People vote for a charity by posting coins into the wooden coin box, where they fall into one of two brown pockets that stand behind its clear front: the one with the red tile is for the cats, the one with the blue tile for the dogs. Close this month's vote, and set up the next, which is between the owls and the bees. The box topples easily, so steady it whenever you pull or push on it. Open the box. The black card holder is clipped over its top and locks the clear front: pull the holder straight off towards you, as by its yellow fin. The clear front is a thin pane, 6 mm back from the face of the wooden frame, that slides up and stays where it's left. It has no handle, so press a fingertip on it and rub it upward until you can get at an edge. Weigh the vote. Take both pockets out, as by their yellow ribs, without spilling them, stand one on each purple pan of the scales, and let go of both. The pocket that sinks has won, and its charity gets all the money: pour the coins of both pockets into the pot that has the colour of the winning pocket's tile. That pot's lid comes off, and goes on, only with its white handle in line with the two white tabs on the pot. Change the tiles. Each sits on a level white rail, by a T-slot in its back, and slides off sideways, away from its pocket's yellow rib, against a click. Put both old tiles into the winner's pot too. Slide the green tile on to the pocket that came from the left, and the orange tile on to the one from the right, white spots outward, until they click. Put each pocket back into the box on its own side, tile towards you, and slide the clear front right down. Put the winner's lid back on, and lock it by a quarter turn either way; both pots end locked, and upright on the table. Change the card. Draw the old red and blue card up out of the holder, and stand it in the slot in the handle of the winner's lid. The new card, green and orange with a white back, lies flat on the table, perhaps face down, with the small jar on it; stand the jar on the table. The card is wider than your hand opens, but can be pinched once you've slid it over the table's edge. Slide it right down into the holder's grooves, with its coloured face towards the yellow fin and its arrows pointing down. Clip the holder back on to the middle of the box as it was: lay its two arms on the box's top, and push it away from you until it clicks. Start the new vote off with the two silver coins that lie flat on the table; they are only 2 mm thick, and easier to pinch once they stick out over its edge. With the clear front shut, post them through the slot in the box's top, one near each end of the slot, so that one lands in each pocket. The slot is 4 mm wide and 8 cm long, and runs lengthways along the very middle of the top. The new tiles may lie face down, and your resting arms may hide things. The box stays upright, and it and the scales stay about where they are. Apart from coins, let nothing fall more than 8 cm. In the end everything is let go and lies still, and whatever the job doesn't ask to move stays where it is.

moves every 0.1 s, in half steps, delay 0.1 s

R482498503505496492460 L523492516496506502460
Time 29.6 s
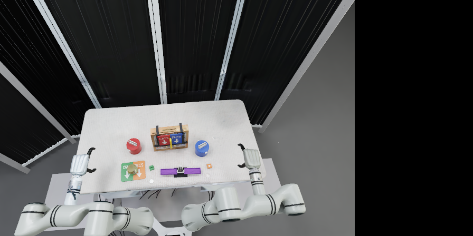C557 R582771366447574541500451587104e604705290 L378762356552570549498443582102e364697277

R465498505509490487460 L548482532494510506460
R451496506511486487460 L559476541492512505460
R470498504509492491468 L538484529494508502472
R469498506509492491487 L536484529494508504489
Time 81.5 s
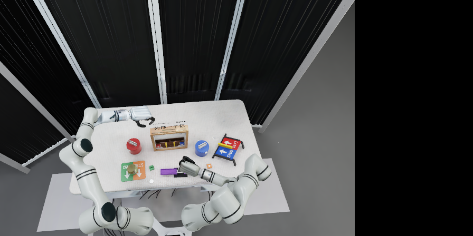C557 R508780362493567574400494496000e586716325 L449741397528590466592485536020e399677330

R513506463 L467520481508504499500
R509518442500502504500 L460528473516508501500
R507526432498504506500 L450536468514506501500
R505514462 L457532463522508504500
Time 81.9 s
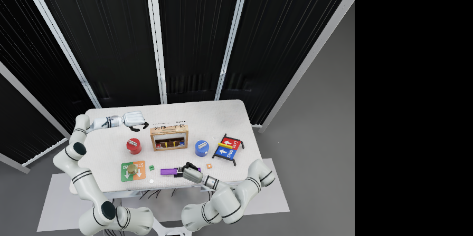C557 R511783353493567574400492498000e589719320 L441747393526593474594482530020e391679326

R501502488 L463530457530510506500
L463528455530510506500
L465526457529510508500
L469524455529512508500
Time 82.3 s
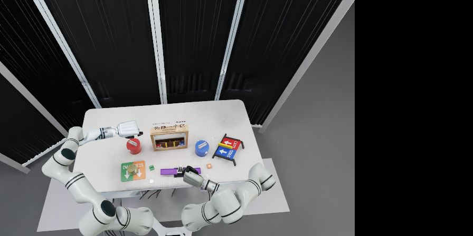C557 R511784351493567574400491498000e589721318 L433753384518598495597483517020e383679319

L469524455529512508500
L468526453531512508500
L470526453531512508500
L470526453529510508500
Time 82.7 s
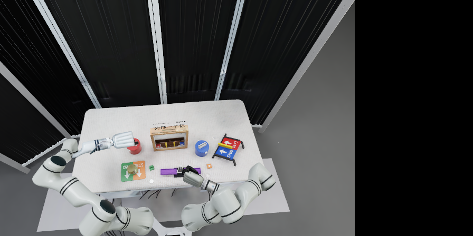C557 R511783351493567574400491498000e589721318 L427758376511598518599488504020e377681312

L469526455530512506500
L471526458528512506500e482522477
L479522464524508506500e487520483
L482518471518506503500
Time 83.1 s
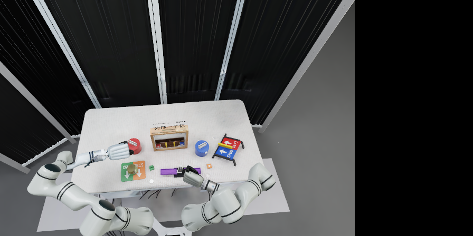C557 R511783351493567574400491498000e589721318 L421763368508592539600494494020e373685307

L491510481508504501500
L493510485506504502500
L491508487512504503500
L489510485510504503500
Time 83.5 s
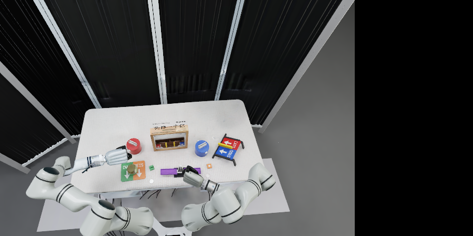C557 R511783351493567574400491498000e589721318 L419765365507589546599497490020e371687304

L493508487508502501500
L495506490508502501500
L493508487508504501500
L493508487508504503500
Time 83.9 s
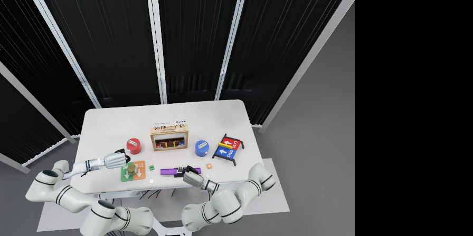C557 R511783351493567574400491498000e589721318 L417766363507586551599499488020e370689303

L497506492
L500502496
hold
hold
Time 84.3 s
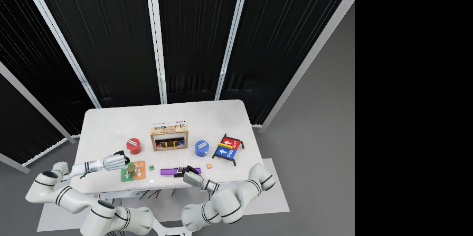C557 R511783351493567574400491498000e588721319 L416767362507585552599500487020e370690302

hold
R486506525500498498518
R470512550500496496518
R461514563500496496511
R475508536
R475508536500498496500
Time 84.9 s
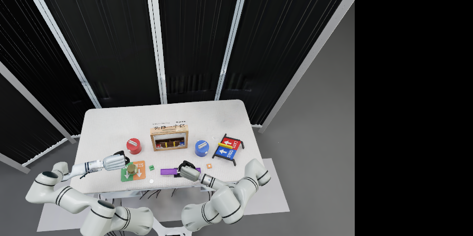C557 R506785361493567574400493497013e584721324 L416767362507585552599500487020e370690302

R468516550
R461514563500496496500
R475508534
R475506536502498496500
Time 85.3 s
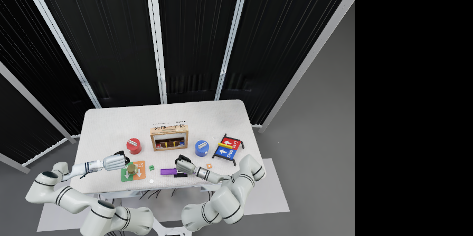C557 R500787371493567574400495495013e579721329 L417767362507585552599500487020e370690302

R466514549500498496500
R461512557500496496500
R473508534
R480506529
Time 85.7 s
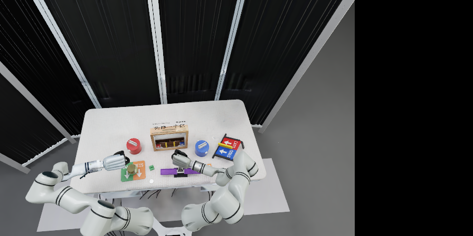C557 R494789380493567574400498493013e573722333 L417767362507585552599500487020e370690302

R480510529500498498500
R480506529
R482506521500498496500
R486506519
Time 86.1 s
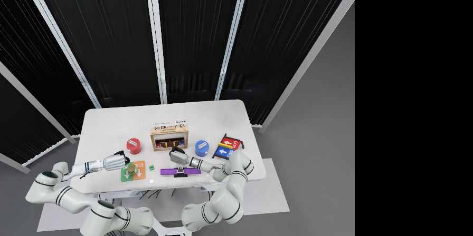C557 R491790385494567574400499492013e569722335 L417767362507585552599500487020e370690302

R489504515
R491504513
R491504511
R489504511
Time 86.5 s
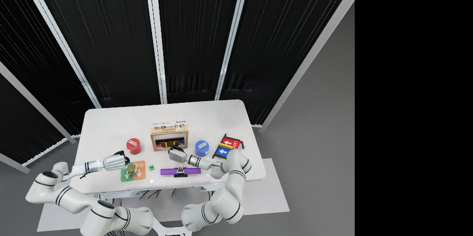C557 R489791388494567574400500492013e567723336 L417767362507585552599500487020e370690302

R489504511
R493504508
R496502504
hold
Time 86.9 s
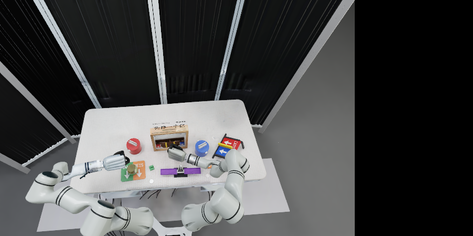C557 R488791389494567574400500492013e565723336 L417767362507585552599500487020e370690302

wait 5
R499504510500498498500
R500506520
R500506520
R497504514
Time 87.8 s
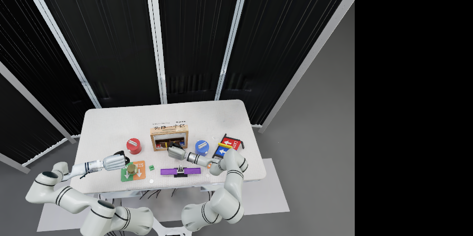C557 R488792393494567574400501492013e564724337 L417767362507585552599500487020e370690302

R497504510
R497502510
R497504512
R497502508
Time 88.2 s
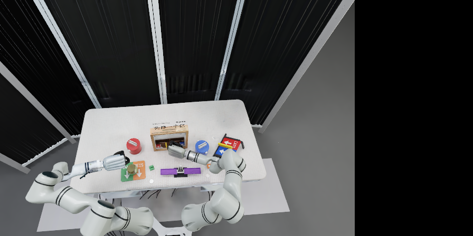C557 R488793396494567574400501492013e562725337 L417767362507585552599500487020e370690302

hold
hold
R500500502500500500485
R500502504500500500485
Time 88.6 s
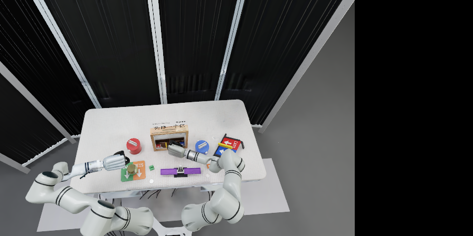C557 R488793396494567574400501491007e561725337 L417767362507585552599500487020e370690302

hold
hold
hold
hold
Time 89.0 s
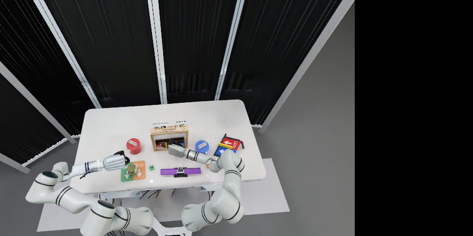C557 R488793397494567574400501491007e561725337 L417767362507585552599500487020e370690302

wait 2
R501498492
R503494482
R506494472
R509494467
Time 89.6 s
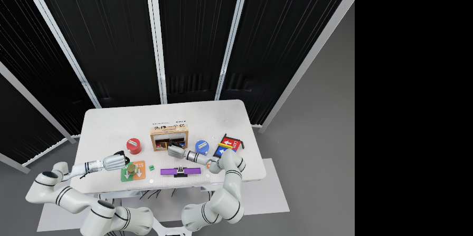C557 R488793393494567574400501491007e563724337 L417767362507585552599500487020e370690302

R512492453
R515486441
R527480442
R536476447498502504499
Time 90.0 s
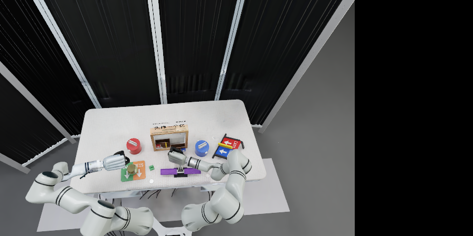C557 R490791381494567574400501491007e570722334 L417767362507585552599500487020e370690302

R540476451
R544472455500504504499
R549466460500506506499
R553466462500506506499
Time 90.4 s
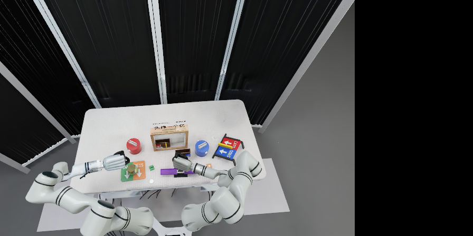C557 R499785371493568573400498493007e579718330 L417767362507585552599500487020e370690302

R551470458502504506499
R548474456502504506499
R541478457500504506499
R524486476
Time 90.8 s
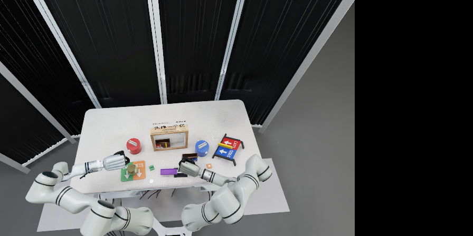C557 R508781362493568573400494495006e586716325 L417767362507585552599500487019e370690302

R512498479
R506504472502502502499
R504508470500504504499
R504504476
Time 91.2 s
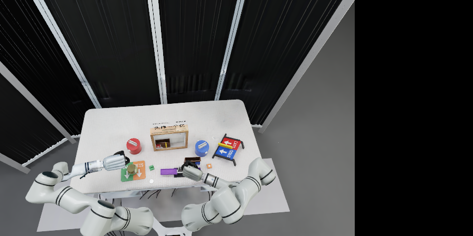C557 R510782357493567574400494497006e589717321 L417767362507585552599500487019e370690302

R503502482
R503502486
R501502486
R503502486502502502499
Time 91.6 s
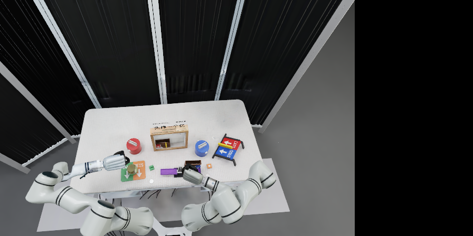C557 R511783354493568573400493497006e589719319 L417767362507585552599500487019e370690302

R503500486
R503500490
R502498496
hold
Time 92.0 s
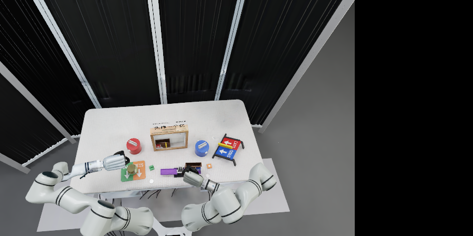C557 R511784351493567574400492497006e590720317 L417767362507585552599500487019e370690302

hold
hold
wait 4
R500510500500500502499
R500522500
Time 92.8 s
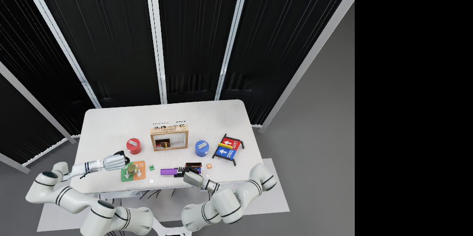C557 R511784352493567574400492498006e590722317 L417767362507585552599500487019e370690302

R498528500
R498524498
R498514498
R498512498
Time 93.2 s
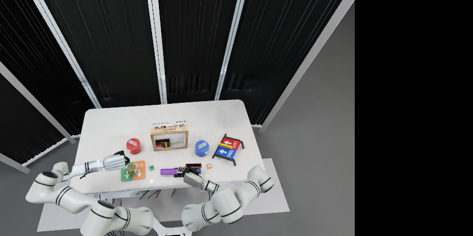C557 R511789352493567574400492498006e588725316 L417767362507585552599500487019e370690302

R498514500
R498516500
R498512498
R498512498
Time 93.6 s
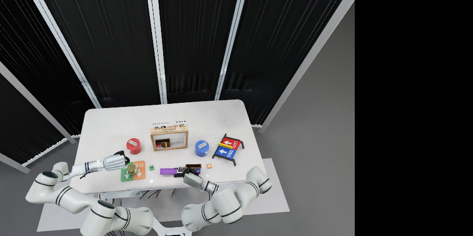C557 R511791352493567574400492498006e587727316 L417767362507585552599500487019e370690302

R498512498
R500508498
hold
hold
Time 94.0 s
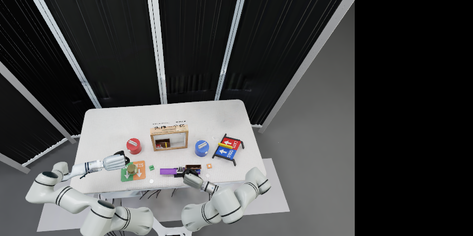C557 R511793352493567574400491498006e587729315 L417767362507585552599500487019e370690302

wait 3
R498500498500500502525 L527504510504496500500
R498500496500500502525 L557508518508494501500
R500500496500500502513 L568508523506492498500
L543506517504494498500
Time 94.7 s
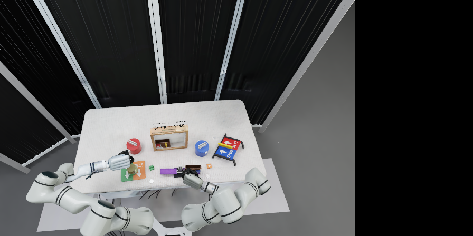C557 R511792351492567574401490498020e586729315 L425768365505583556600501490019e370691302

R500500498 L541510517504494500500
R498500496 L552518524506492500500
R498500494 L566520525506494498500
R500502496 L543514515
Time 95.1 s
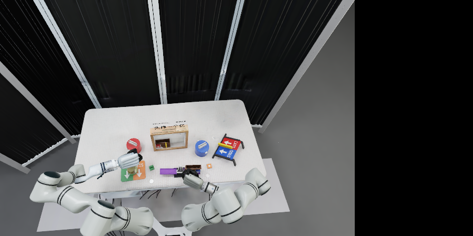C557 R511792351491567574401490498020e587729314 L435771369502580560600501495019e371695304

R501496484 L541516517502494498500
R502488470498498498500 L552522526506492500500
R503486464 L566526525506492498500
R504494478 L541518515
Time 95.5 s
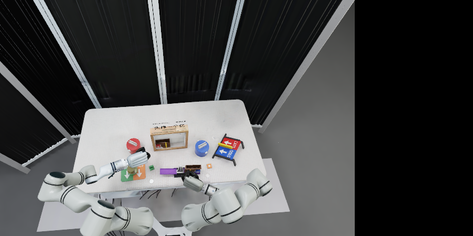C557 R511790346491567574401490497020e588726314 L445775374499577564600502499019e372703306

R508478497494494496500 L541520515502496498500
R515456511490488493500 L548526526506494500500
R519446520491486491500 L562530527504492498500
R511468513494490494500 L541518517502494498500
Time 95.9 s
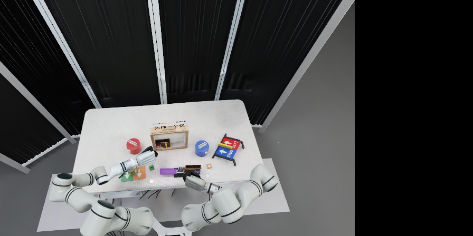C557 R513783346489572569401492491021e591717318 L455780378497575566600502503019e376713307

R516478525494490494500 L541520517502494498500
R525476538492488493500 L548528528506494500500
R532466553494488494500 L560536527504494498500
R520478532498492496500 L541522517
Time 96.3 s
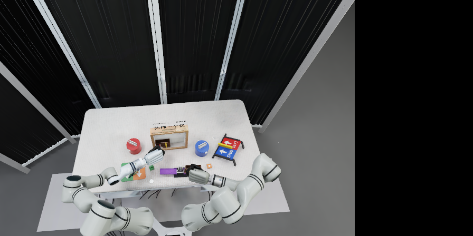C557 R518778353486577562401495485021e590704324 L464785383494572569600501507019e382723308

R519478534500494496500 L541522515502494498500
R525476540492490493500 L548528526506492500500
R528468550496490494500 L556532522504494498500
R519476536498492496500 L541522517
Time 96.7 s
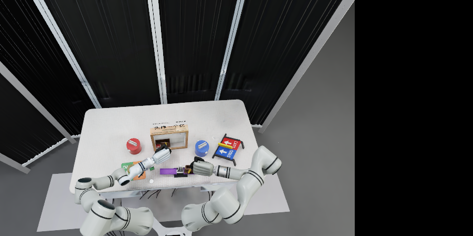C557 R523773361485579559402497479021e587695327 L473790387491570571599501511019e390732309

R516482527498494496500 L519508508
R516484525498494496500 L504500502
R514484525498494496500
R512486521498494498500
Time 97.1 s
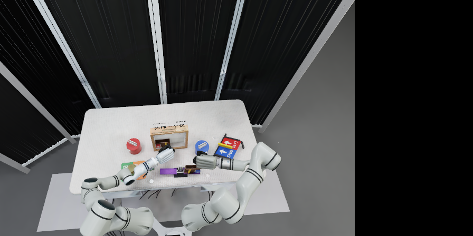C557 R526770366485582556403498475021e585690329 L476791387492570571599501511019e394735310

R509488517
R507492513500496498500
R507492513
R507490515498498498500
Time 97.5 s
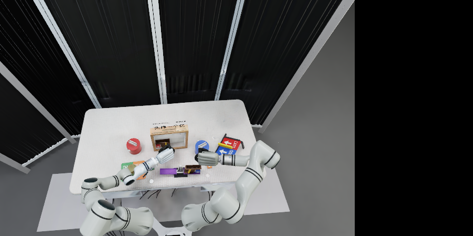C557 R528768368484582555404499473021e584689330 L476791388492570571599500511019e394735310

R507492513
R505492512500498498500
R504496506
hold
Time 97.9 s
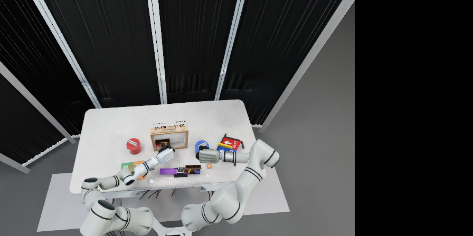C557 R528767370484583553404499472021e584688331 L476791388492570571599500511019e394735310

hold
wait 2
L499502512500498500500
L498506522
L500504522502498500500
